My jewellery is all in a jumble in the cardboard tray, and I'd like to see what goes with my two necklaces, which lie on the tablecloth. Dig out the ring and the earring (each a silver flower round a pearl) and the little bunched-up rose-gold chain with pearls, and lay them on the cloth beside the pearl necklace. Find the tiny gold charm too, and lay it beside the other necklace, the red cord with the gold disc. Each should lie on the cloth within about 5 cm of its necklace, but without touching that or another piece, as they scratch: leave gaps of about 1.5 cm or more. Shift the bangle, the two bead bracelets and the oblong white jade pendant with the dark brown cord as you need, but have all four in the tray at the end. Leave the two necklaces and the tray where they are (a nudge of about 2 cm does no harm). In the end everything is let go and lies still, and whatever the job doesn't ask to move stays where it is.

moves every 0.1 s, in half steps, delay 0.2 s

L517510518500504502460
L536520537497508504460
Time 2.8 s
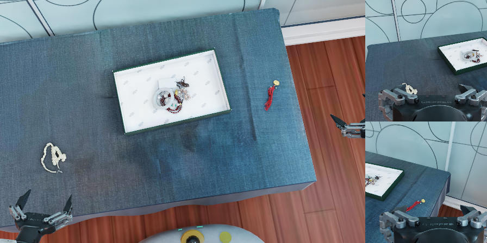C574 R603762336458560569585498553104e616736197 L416765279511559580599499488104e448728139

L548524548497518504460e422508522
L549524550497524506460e401502528
L548530548493524507460
L550528548495524507472
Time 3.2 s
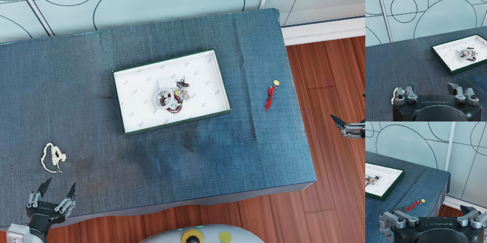C574 R603762336458560569585498553104e616736197 L423769287515561578598502479056e440729143

L549524550494526509487
L545526550494524509500e412510564
L547524552497524507500e415506571
L548530548495526507500
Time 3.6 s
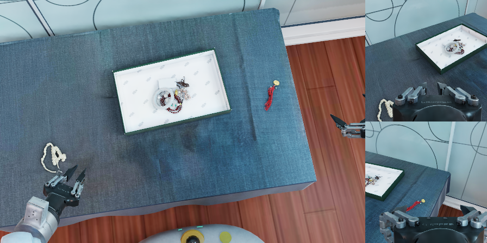C574 R603762336458560569585498553104e616736197 L433774296525565572593506463022e422732153

L546528548493524507500
L545528550492524509500
L542532547494526511500e413472603
L544530545494526509500e441486603
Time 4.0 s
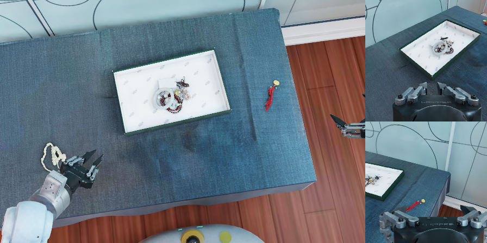C574 R603762336458560569585498553104e616736197 L443779307533569564584508447022e403731170

L546528548495524507500
L543526551494524509500
L541528549494524509500e473490609
L537528550496524511500
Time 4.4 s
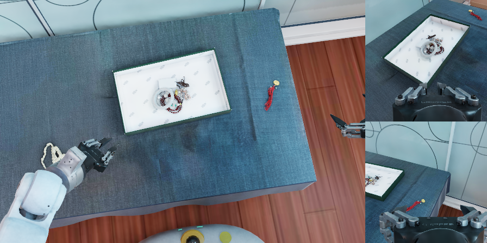C574 R603762336458560569585498553104e616736197 L453785316540574554573510432022e391727191

L543528551494524509500
L545524552495524507500
L541524553495522507500
L543526551495524507500
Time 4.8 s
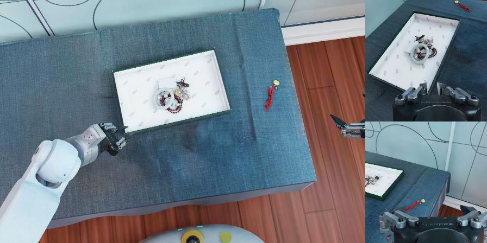C574 R603762336458560569585498553104e616736197 L462791326544579543559512420022e389728212

L543526551494524509500
L539526550494522509500
L536524546495520507500
L527522538495516505500
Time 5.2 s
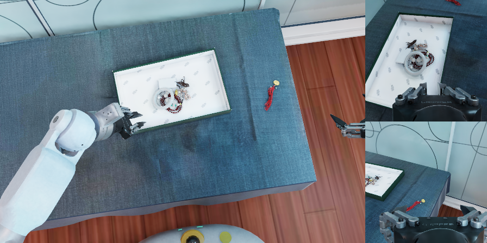C574 R603762336458560569585498553104e616736197 L471797335546583532543511410022e394729231

L520518532497512506500
L512512521499508504500
L511512514497508504500
L510514512497508504500
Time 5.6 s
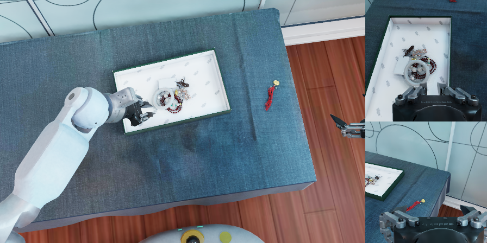C574 R603762336458560569585498553104e616736197 L477800343546585525532510406022e400728244

L512512512498506502500
L507512507498504502500
L507510507500504502500
L507508507500506502500
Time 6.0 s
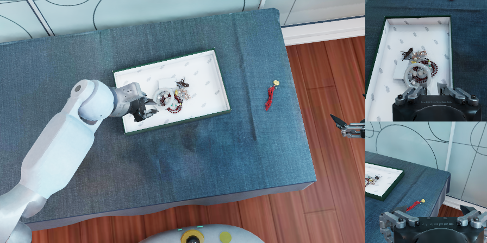C574 R603762336458560569585498553104e616736197 L479803345546586522528509404022e403728249

L507508505
L505506507498504502500
L505506505
L501502504
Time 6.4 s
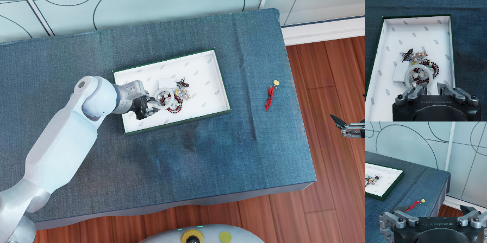C574 R603762336458560569585498553104e616736197 L480804346546587520525509404022e405728252

hold
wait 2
L506516501
L512526502
L512522500
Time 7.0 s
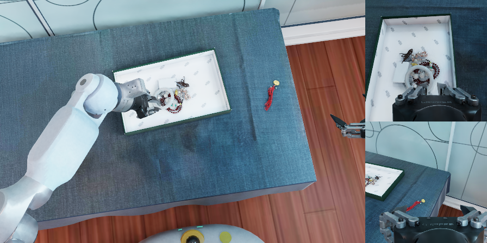C574 R603762336458560569585498553104e616736197 L481805347545587519524509403022e407728253

L508520500
L508520502
L508518500
L506516499
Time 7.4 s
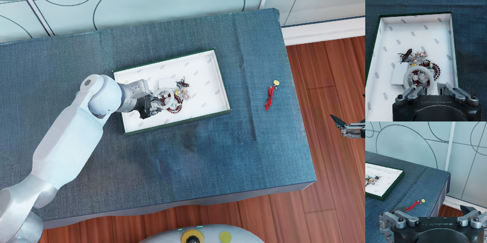C574 R603762336458560569585498553104e616736197 L483809348545587519524509403022e409729254

L504510501
L506510499
L506512501
L506514499
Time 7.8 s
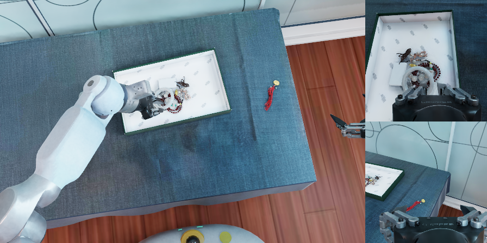C574 R603762336458560569585498553104e616736197 L484811348545587519524509403022e410730255

L504514499
L504508499
L502504498
hold
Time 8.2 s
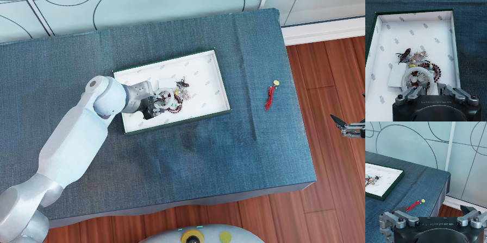C574 R603762336458560569585498553104e616736197 L484813348545587519524509403022e411730255

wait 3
L502502500500500500494
L502502500500500500494
L500500500500500500489
L498500500500500500490
L500500500500500500492
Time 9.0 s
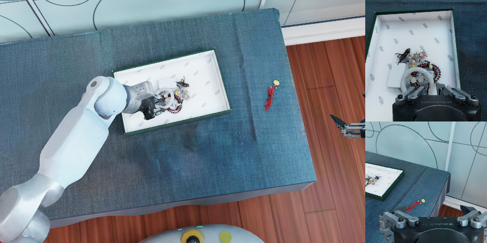C574 R603762336458560569585498553104e616736197 L485813348545587519524509403016e412730255

L500500500500500500494
L498500500500500500495
L498500500500500500495
L500490500500500500504
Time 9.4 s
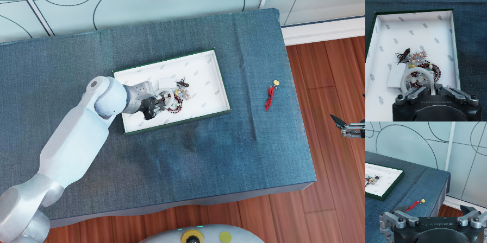C574 R603762336458560569585498553104e616736197 L485813348545587519524509403009e412730255

L500480500
L500460500
L495444503
L499438506
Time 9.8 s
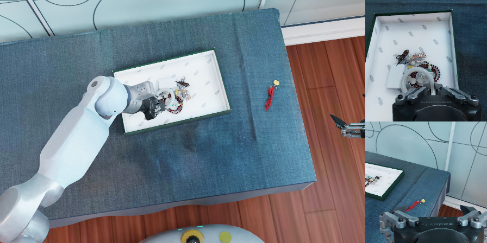C574 R603762336458560569585498553104e616736197 L485811348545587518523508403009e411730255

L499442506
L499464506
L497482506
L498494502
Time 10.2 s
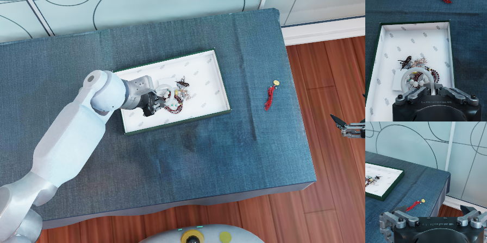C574 R603762336458560569585498553104e616736197 L485802348545587518523508403009e408727256

L498494502
L498494502
L498494502
L498494502
L497496504
L497496504
L498498502
hold
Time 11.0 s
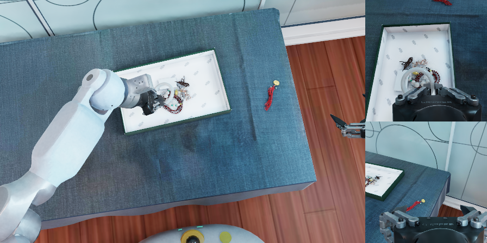C574 R603762336458560569585498553104e616736197 L485800348545587519523509403009e408727256

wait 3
L490500510500486502500
L480500521501472506500
L479502522501468506500
L480504521502474498500
L492500511500480502500
